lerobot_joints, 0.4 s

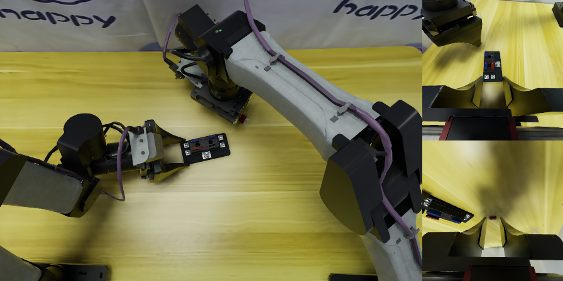R joints 40 142 122 -69 0 -19, 352 -30 21, 1 1 -100, 86 -52 1, 33. L joints -19 113 20 67 56 22, 260 82 18, 21 -95 -24, -98 -22 0, 50. Camera 143 11 629, 23 2 -97, 3 -100 -1
{"right_j1.pos": 40.1, "right_j2.pos": 142.1, "right_j3.pos": 122.2, "right_j4.pos": -69.2, "right_j5.pos": 0.4, "right_j6.pos": -18.8, "right_grip.pos": 37, "left_j1.pos": -18.7, "left_j2.pos": 113.2, "left_j3.pos": 20.2, "left_j4.pos": 67.5, "left_j5.pos": 55.9, "left_j6.pos": 21.8, "left_grip.pos": 57}

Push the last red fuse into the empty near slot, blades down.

{"right_j1.pos": 40.2, "right_j2.pos": 142.2, "right_j3.pos": 121.4, "right_j4.pos": -68.7, "right_j5.pos": 0.5, "right_j6.pos": -18.8, "right_grip.pos": 38, "left_j1.pos": -18.9, "left_j2.pos": 113.1, "left_j3.pos": 19.7, "left_j4.pos": 67.7, "left_j5.pos": 55.0, "left_j6.pos": 21.8, "left_grip.pos": 40}
